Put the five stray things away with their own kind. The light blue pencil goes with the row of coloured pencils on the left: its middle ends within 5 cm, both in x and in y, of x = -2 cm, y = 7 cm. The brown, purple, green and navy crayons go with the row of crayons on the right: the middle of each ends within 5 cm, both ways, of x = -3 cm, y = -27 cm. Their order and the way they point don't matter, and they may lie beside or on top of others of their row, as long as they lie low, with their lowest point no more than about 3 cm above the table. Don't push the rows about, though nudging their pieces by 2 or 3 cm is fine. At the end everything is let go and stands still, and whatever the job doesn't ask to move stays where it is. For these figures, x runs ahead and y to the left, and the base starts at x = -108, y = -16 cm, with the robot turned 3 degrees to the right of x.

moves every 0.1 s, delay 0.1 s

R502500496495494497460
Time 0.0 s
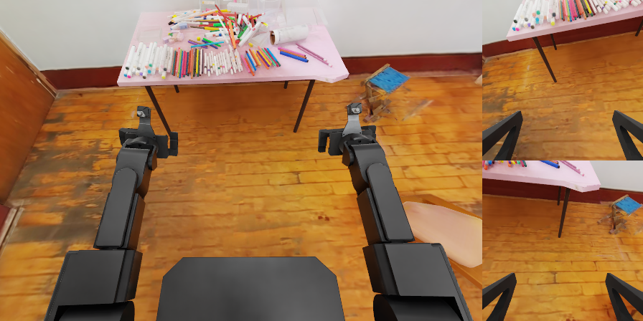C560 R574630351507555584599487501099e582606234 L437629348489552585599516502099e433606230

R504501493491488495460
R511495494491486493460
R511494494491486492460
R505493496492486493471
R504492497492486494487
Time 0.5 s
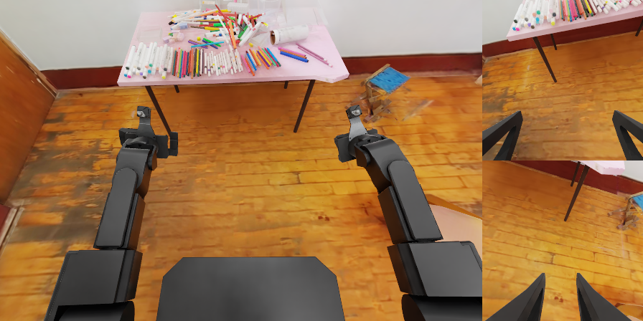C560 R576633346497570572595480524027e593602234 L437629348489552585599516502099e433606230

R506492496491486494500
R507493496491486493500
R507494497491486493500
R506497496490485494500
R509499495490486493500
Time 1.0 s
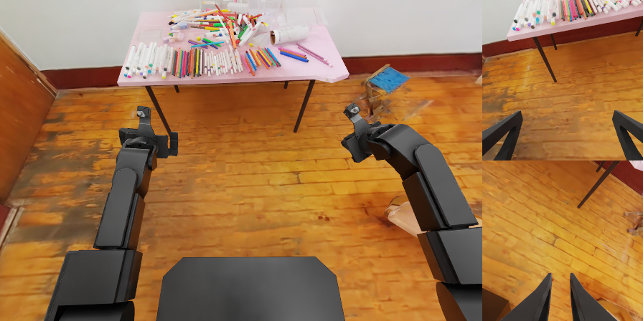C560 R578631342488582556582477552020e605595240 L437629348489552585599516502099e433606230

R511501494489487493500
R509502493489487494500
R510501495489487493500
R510501493488487493500
R510501494489487493500
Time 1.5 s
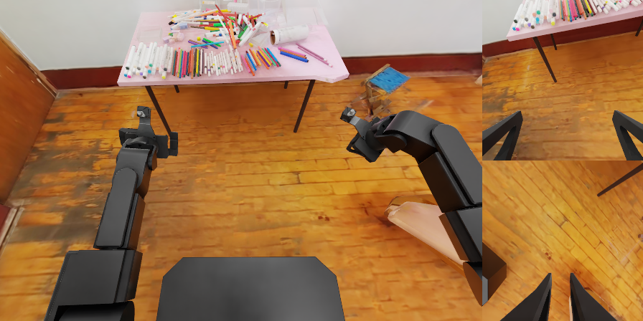C560 R581632337488593535563480575020e613587248 L437629348489552585599516502099e433606230

R510501494489487493500
R511502493488487494500
R510501495490489494500
R511501495491491494500
R507501495492492496500e511479516
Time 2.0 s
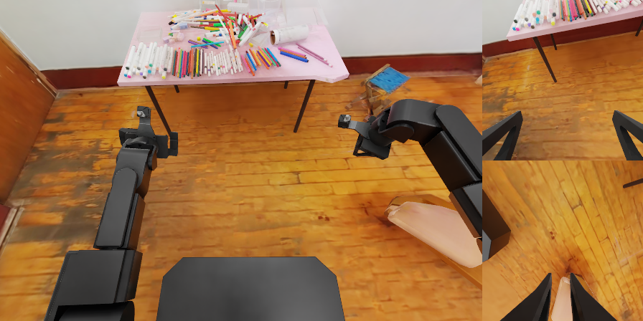C560 R584632333493599515541489591020e617580257 L437629348489552585599516502099e433606230

R508501496492492496500e512476518
R512500495492491494500
R510500495492492495500
R505501497495496498500e505485511
R504500501e506488506
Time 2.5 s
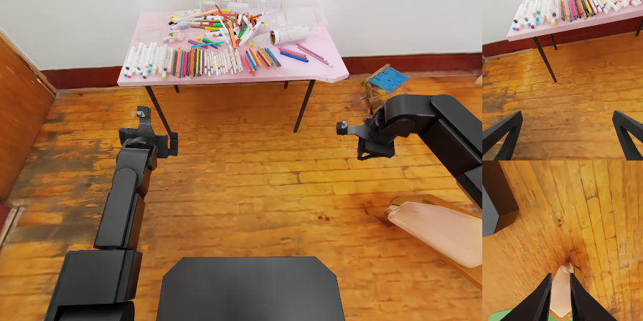C560 R586633330499600501526499597020e620573264 L437629348489552585599516502099e433606230

R507499500
R503499500
R502499500
R502499500
R503499501
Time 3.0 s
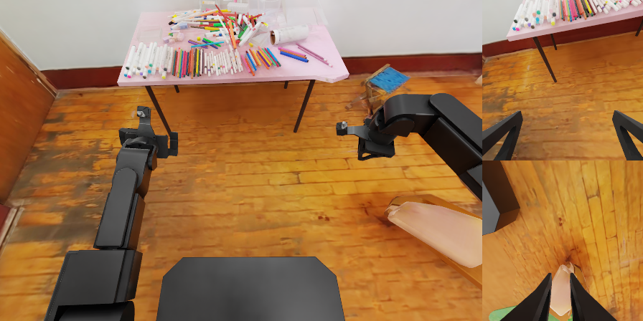C560 R586633330500600500525500597020e621571265 L437629348489552585599516502099e433606230

R503499501
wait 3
B505500502
B510501505
B515501507
B519501507
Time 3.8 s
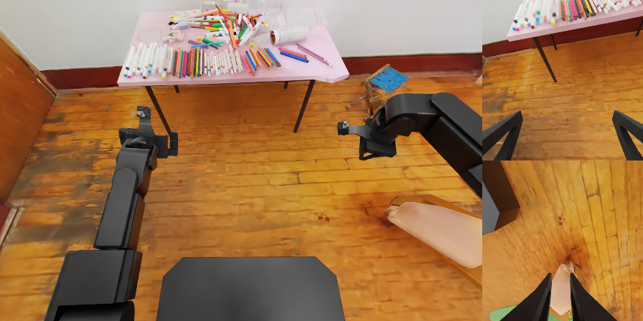C560 R587633330501600500526500597020e621570266 L437629348489552585599516503099e433606230

B520502508
B521502508
B521502509
B520502509
B520502509
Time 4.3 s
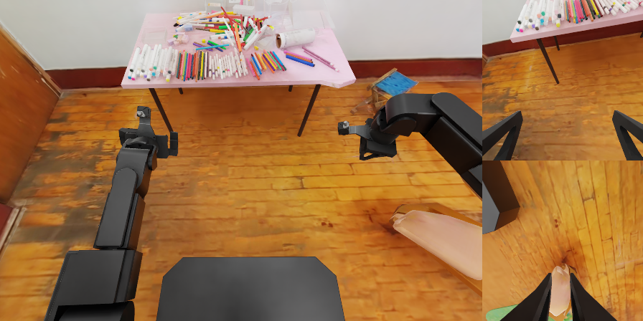C560 R588635330501600500526500597020e622572265 L438631349489552585599516502099e434608231

B520502508
B520502508
B521502509
B521502509
B521502508
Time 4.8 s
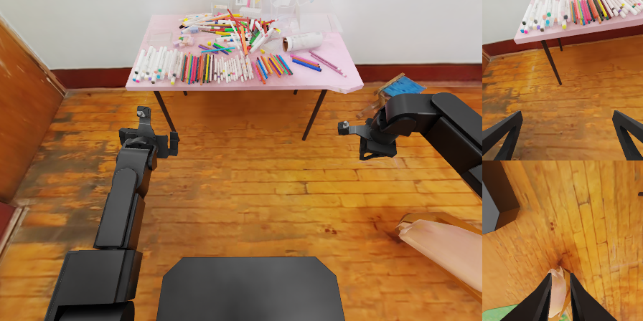C560 R586633331501600500525500597020e620570266 L435629348489552585599516503099e432606230

B521502508
B520502508
B520502509
B520503509
B520503509
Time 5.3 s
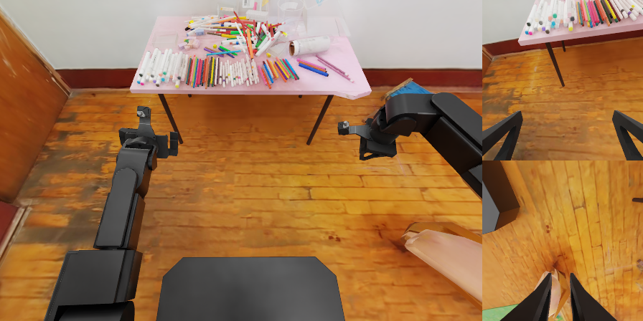C561 R584634328501600500526500597020e618572264 L434630347489552585599516502099e430608229

B521503509
B521502508
B521502508
B521502508
B521502508
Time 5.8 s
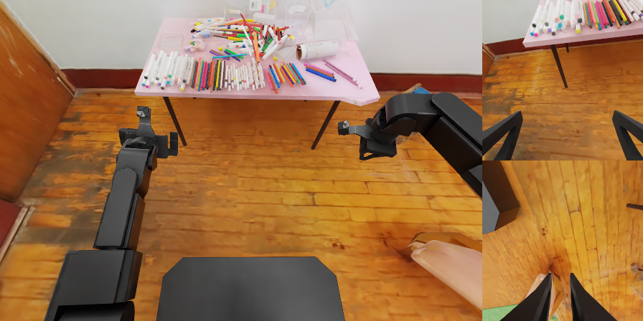C559 R585632331501600500526500597020e618570267 L434628350490552585599516502099e430606232

B520502509
B520502509
B520502508
B520502508
B521502508
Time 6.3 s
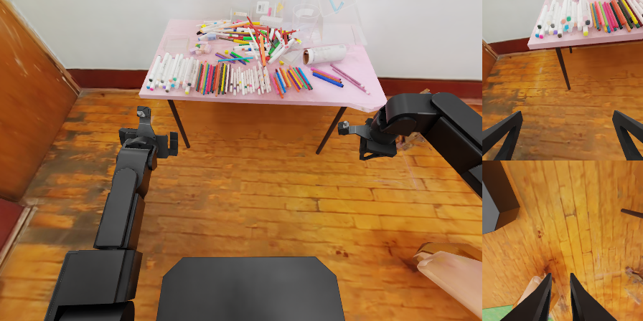C560 R585633331501600500526500597020e619571267 L435629349489552585599516503099e431607231

B521502509
B521502509
B521502509
B520502509
B520502508
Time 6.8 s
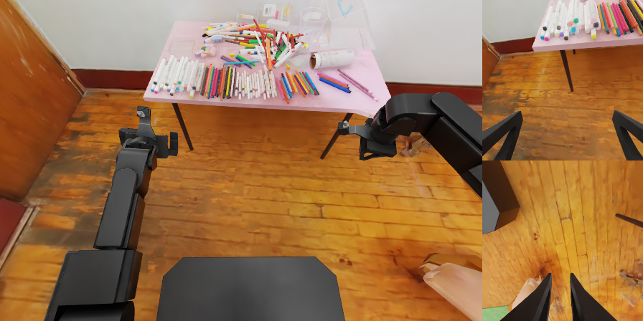C560 R584632333501600500527500596020e617569268 L433628352490552585599516502099e429605234

B520502508
B520502508
B521502509
B521502509
B521502509
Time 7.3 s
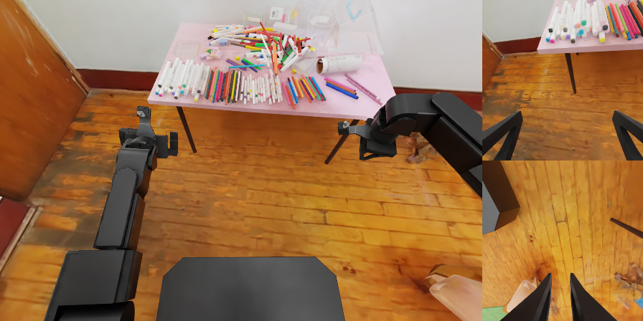C560 R587630325501600500528500596020e620567260 L437626347491552585599516501099e431603229

B521502508
B521502508
B520502508
B520502509
B520502509
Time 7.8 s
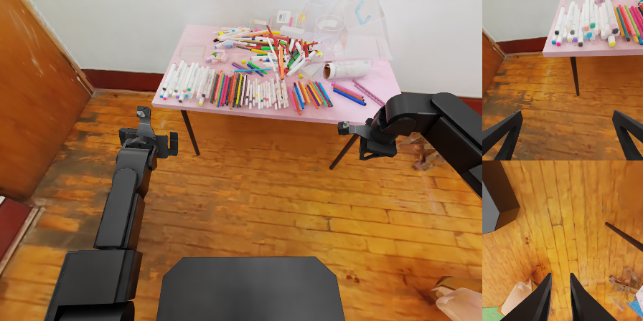C560 R585630331501600500526500597020e619567267 L434626350489552585599516503099e431603231

B520502509
B521502509
B521502508
B521502508
B521502508
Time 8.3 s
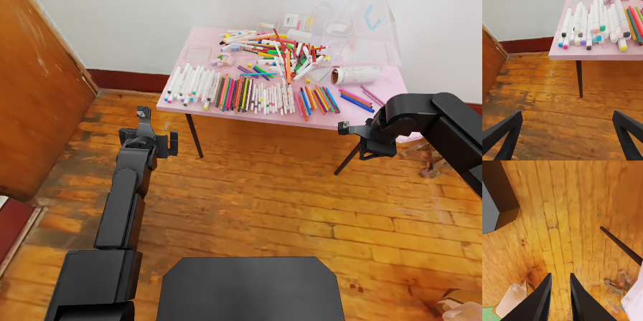C560 R589632328501600500526500596020e622570263 L438628347490552585599516502099e434606229

B521502508
B520502509
B520502509
B520502509
B520502508
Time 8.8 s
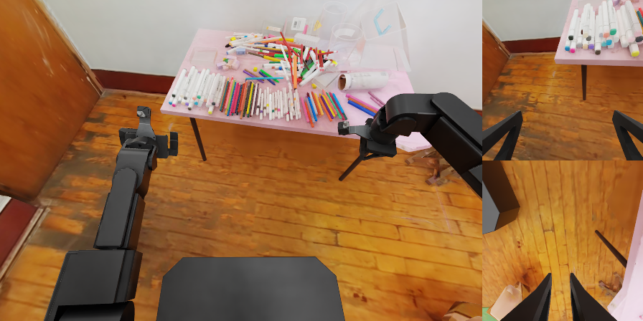C560 R586633329501600500527500596020e619571264 L435629349490552585599516502099e431607230

B521502508
B521502508
B521502509
B521502509
B521502509
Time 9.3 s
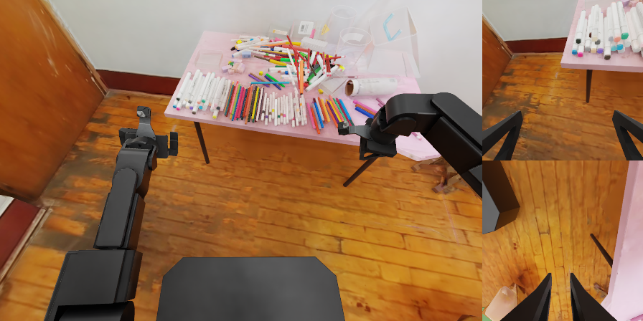C560 R584633330501600500526500597020e618571265 L433629348489552585599516502099e430607230

B521502509
B520502508
B520502508
B520502508
B520502509
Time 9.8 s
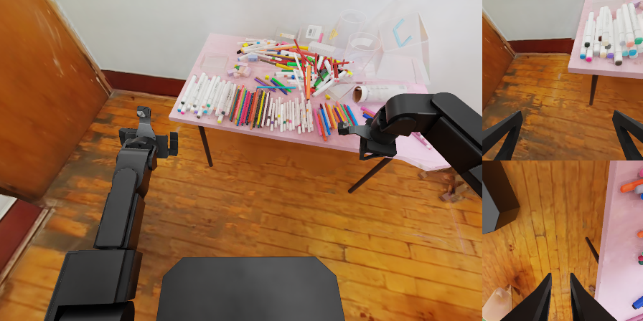C560 R588631328501600500527500596020e622568263 L438627347490552585599516502099e433604229

B521502509
B521502509
B521502508
B521502508
B521502508
